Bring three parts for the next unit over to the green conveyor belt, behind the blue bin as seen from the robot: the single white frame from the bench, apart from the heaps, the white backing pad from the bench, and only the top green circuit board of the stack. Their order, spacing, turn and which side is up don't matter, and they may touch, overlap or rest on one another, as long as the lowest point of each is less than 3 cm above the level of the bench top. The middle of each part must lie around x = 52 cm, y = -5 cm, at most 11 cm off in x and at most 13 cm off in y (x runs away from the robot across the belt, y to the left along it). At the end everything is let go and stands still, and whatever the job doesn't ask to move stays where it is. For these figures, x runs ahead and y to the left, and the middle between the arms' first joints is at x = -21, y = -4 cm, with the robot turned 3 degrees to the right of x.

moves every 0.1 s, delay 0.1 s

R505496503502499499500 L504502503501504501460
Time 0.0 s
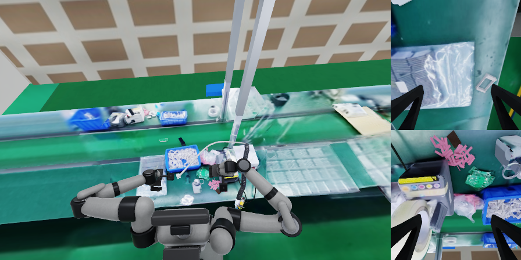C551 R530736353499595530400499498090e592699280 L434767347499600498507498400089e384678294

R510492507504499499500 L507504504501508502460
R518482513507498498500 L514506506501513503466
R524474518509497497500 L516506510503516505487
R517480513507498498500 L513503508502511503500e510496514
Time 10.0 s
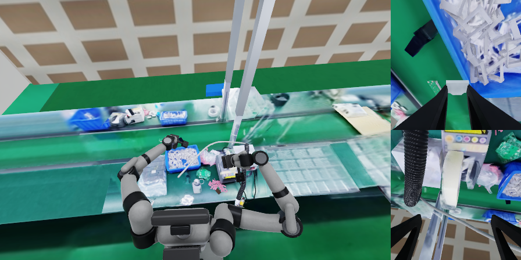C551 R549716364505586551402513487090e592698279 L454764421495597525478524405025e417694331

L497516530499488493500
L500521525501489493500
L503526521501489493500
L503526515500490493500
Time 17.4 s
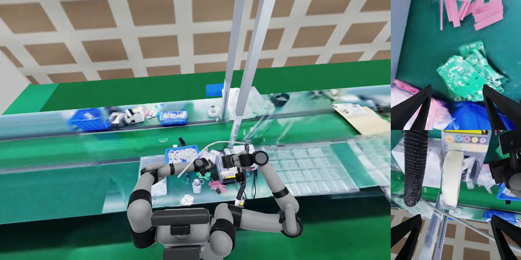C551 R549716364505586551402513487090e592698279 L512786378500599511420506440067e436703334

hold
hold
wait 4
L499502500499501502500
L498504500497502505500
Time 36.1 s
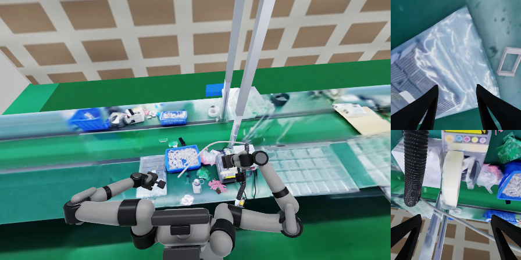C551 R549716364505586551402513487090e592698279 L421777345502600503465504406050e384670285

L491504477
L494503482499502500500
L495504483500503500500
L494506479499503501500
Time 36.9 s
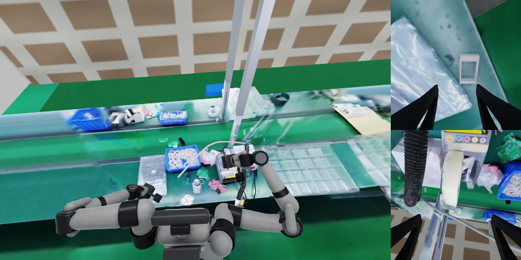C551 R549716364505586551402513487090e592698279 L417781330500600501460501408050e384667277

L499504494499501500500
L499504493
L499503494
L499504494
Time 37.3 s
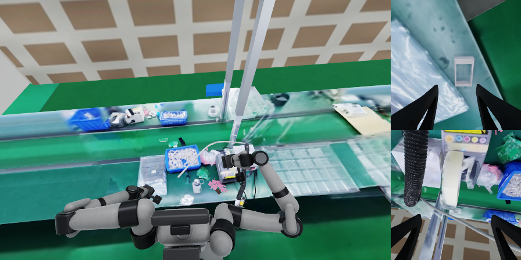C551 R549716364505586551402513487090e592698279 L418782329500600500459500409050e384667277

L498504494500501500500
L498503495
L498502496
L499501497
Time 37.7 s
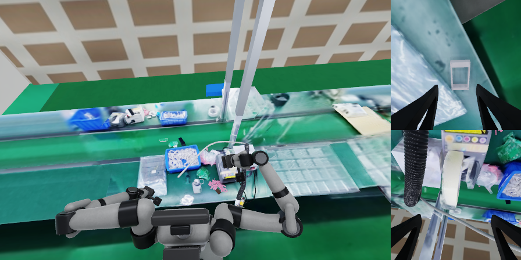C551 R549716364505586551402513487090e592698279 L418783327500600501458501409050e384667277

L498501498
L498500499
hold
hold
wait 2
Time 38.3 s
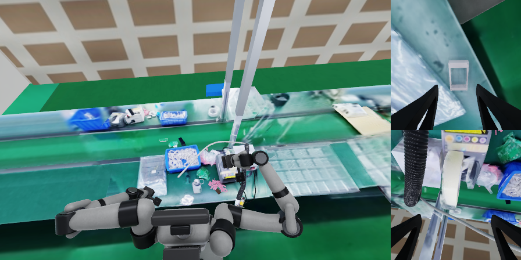C551 R549716364505586551402513487090e592698279 L417784327500600500458500409050e384667277

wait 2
L500506499499501500500
L499511498
L500512499
L504506501
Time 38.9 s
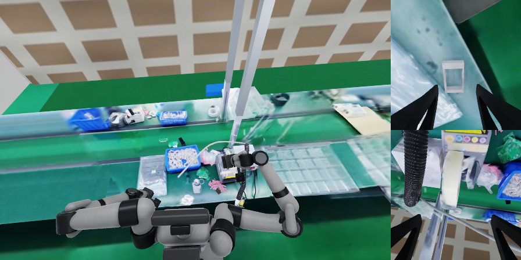C551 R549716364505586551402513487090e592698279 L416787325500600499458499409050e384668278

L503505501
L501506502
L501507502
L502506502
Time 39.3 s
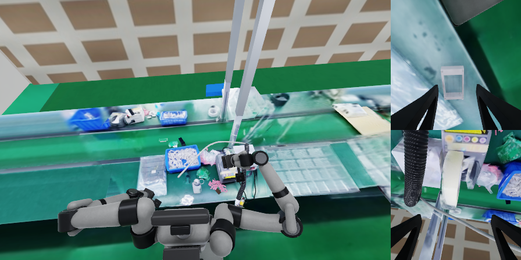C551 R549716364505586551402513487090e592698279 L417789325501600498458499409050e383670279

L501504503
L501504503
L501505503
L501503503501500500495
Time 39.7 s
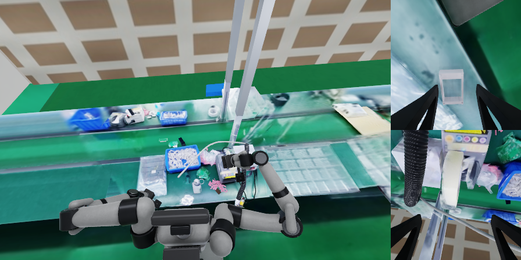C551 R549716364505586551402513487090e592698279 L417791325501600498458499409050e383671280

L501501504501500500495
L501500504501500500492
L501500504501500500492
L501500503501500500492
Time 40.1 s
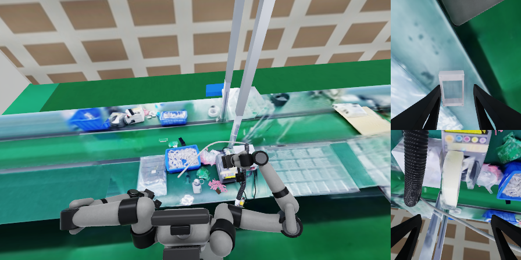C551 R549716364505586551402513487090e592698279 L417791325501600498458499409038e383671280

L501500503501500500492
L501500502501500500492
L501500502501500500492
L500500501500500500492
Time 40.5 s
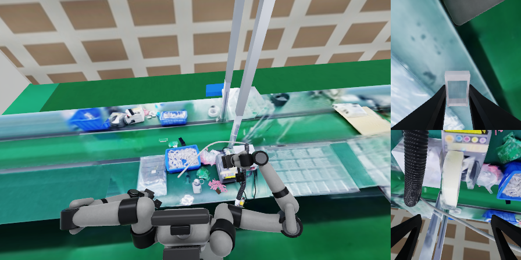C551 R549716364505586551402513487090e592698279 L417791326501600499458500409028e383671281

L501500500500500500492
L500500500500500500495
L500500500500500500506
hold
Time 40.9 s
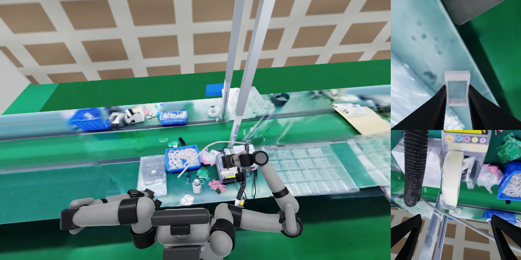C551 R549716364505586551402513487090e592698279 L417791326501600499458500409028e383671281

hold
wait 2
L502490500
L504479500500499500500
L510463504501496500500
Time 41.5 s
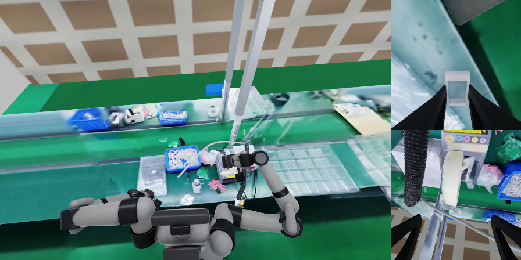C551 R549716364505586551402513487090e592698279 L418788326501600500457501410028e383669279

L512453508502493501500
L514455519502492501500
L515461527502492500500
L512474533503493500500
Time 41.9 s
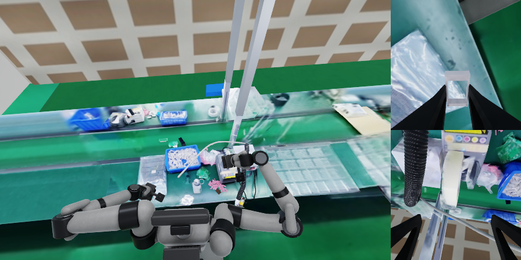C551 R549716364505586551402513487090e592698279 L422771333499600502467502406028e385664276

L514484532502496499500
L514490530500496499500
L507494519
L507497520500498499500e505500518
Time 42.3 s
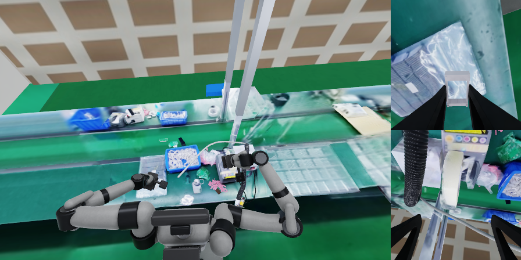C551 R549716364505586551402513487090e592698279 L427765347500600507472506404028e385665283

L506499525500497499500e506503523
L508495537502497500500
L509494527
L508501521500498499500
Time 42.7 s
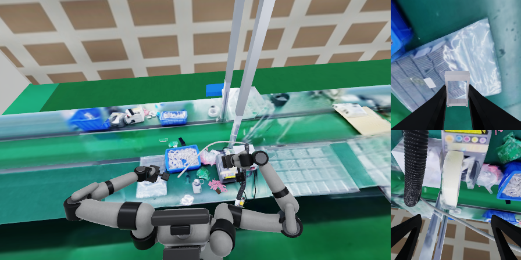C551 R549716364505586551402513487090e592698279 L429763359500600509475509404028e386667291

L506504525499496499500
L508501535501496499500
L509500522
L507502520499498498500
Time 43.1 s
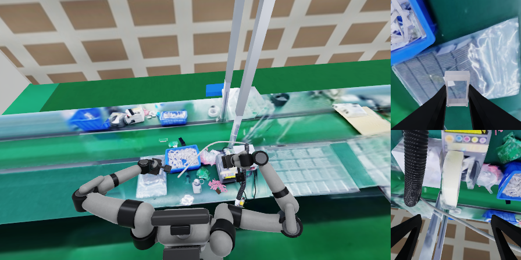C551 R549716364505586551402513487090e592698279 L431763371500599511479511403028e388671299

L506503526499497498500
L508502535500497499500
L510501521
L509502521500499499500
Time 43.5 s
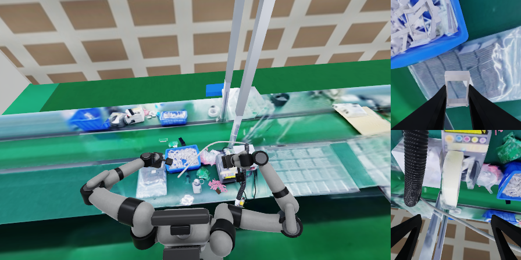C551 R549716364505586551402513487090e592698279 L432763382501599511484511402028e391676306

L507502527500497499500
L508501534500497498500
L509500523
L509501522500499499500
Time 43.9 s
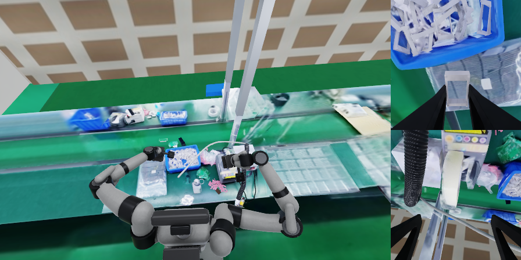C551 R549716364505586551402513487090e592698279 L434763394502599512488513401028e396680313

L508502528500498499500
L511501534501497499500
L510500522
L512503521501500499500
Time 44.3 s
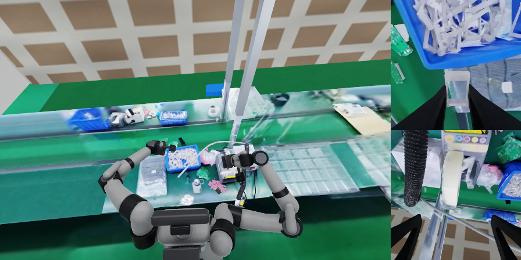C551 R549716364505586551402513487090e592698279 L436763405502599514493514401028e402684320

L510504528501498499500
L511504534501497498500
L513502522
L514507520502500499500
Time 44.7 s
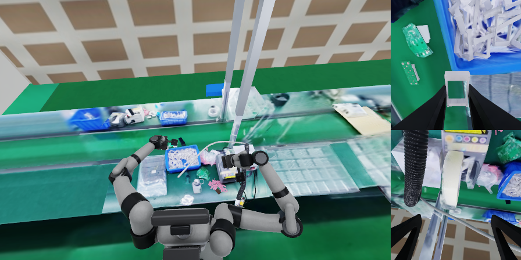C551 R549716364505586551402513487090e592698279 L437764416503599516497516401028e408688326

L514511526503498499500
L516514531504497499500
L515509520
L518514517503500499500
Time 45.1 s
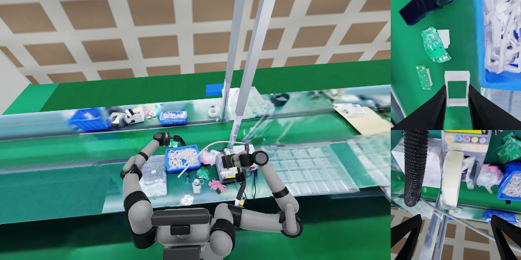C551 R549716364505586551402513487090e592698279 L441768427502598520502520402028e420694333

L516520521505499499500
L517525521506498499500
L518520512503500498500
L516518507502501498500
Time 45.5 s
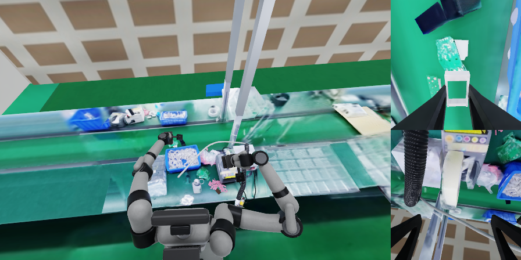C551 R549716364505586551402513487090e592698279 L445776435502596527505527404028e431698336

L510517507503500500500
L509518505503500500500
L511518501
L509514501501501499500
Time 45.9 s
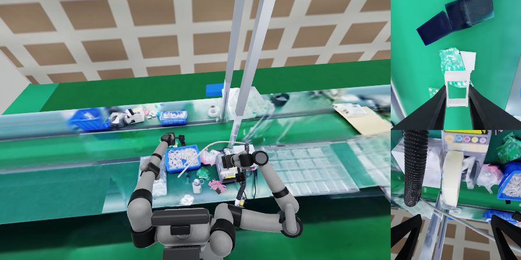C551 R549716364505586551402513487090e592698279 L447781439502595531506531405028e437702338

L506511501
L505509500
L505507500
L506505500
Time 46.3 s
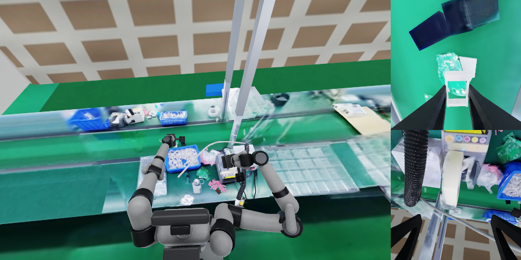C551 R549716364505586551402513487090e592698279 L447785439501595532507532405028e440707338

L505505500
L504505500501501500500
L504505500
L502503500
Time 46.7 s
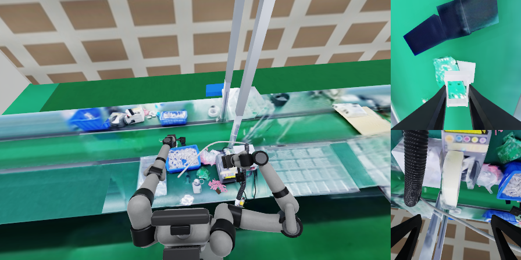C551 R549716364505586551402513487090e592698279 L448787439502595532506532405028e441710337

L499501500500500500515
L500499501500501500515
L500498501500501500510
L502498501
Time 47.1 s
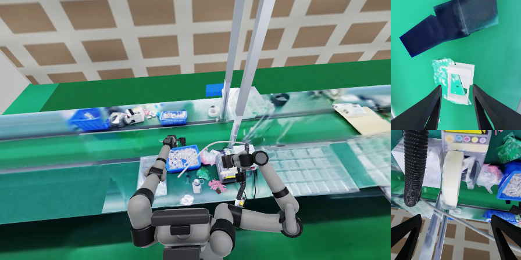C551 R549716364505586551402513487090e592698279 L447788439501595533507533406041e441710337

L502499501
hold
hold
hold
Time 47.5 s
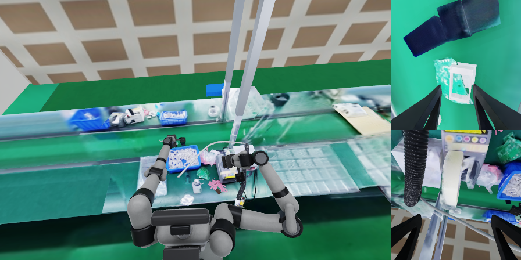C551 R549716364505586551402513487090e592698279 L448787439502594533506533406041e441711337

hold
hold
hold
hold
hold
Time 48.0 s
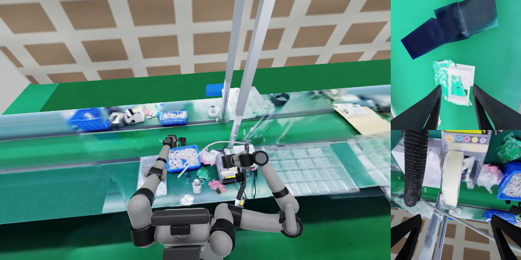C551 R549716364505586551402513487090e592698279 L448788439502595532506532406041e441710337

hold
L500490500
L500481500
L492465502
L482455504502496501500
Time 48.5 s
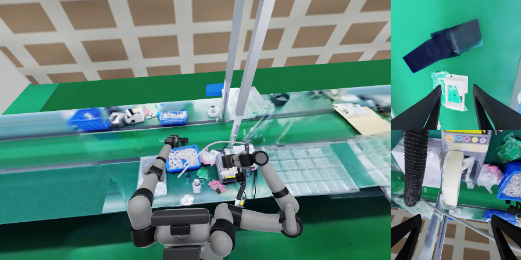C551 R549716364505586551402513487090e592698279 L453783437505595530504530405041e437706337

L483453501502497502500
L486455497502497502500
L489466491
L490475489
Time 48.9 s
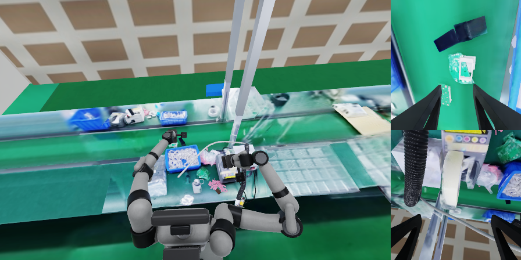C551 R549716364505586551402513487090e592698279 L452765436503594534504533406041e427699335

L489488493
L490497497
L492501499
L493502499
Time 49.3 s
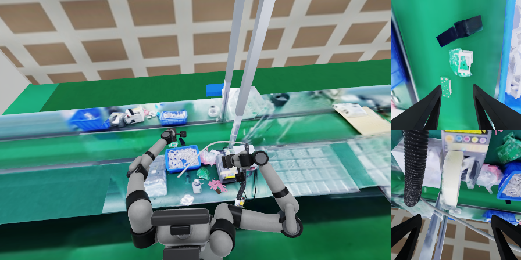C551 R549716364505586551402513487090e592698279 L451762435503594534505534406041e423696334

L494501499
L494501499
L495501499
L497500500
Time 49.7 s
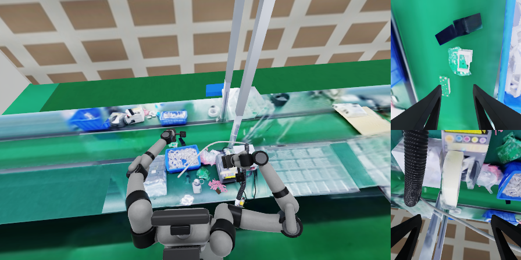C551 R549716364505586551402513487090e592698279 L450762434502594533506533406041e422696334

hold
hold
hold
hold
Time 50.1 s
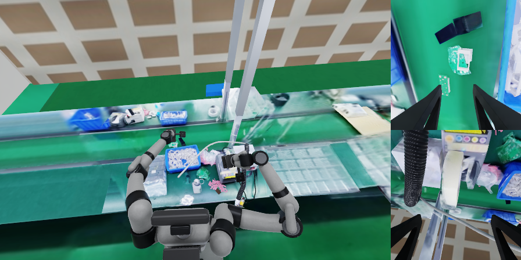C551 R549716364505586551402513487090e592698279 L450762434502594533506533406041e422696334

hold
hold
hold
hold
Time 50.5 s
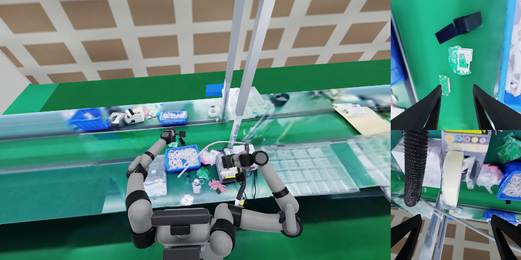C551 R549716364505586551402513487090e592698279 L450762434502594533506533406041e422696334

hold
hold
hold
hold
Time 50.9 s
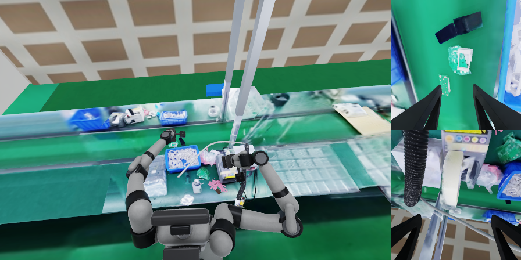C551 R549716364505586551402513487090e592698279 L450762434502594533506533406041e422696334

done
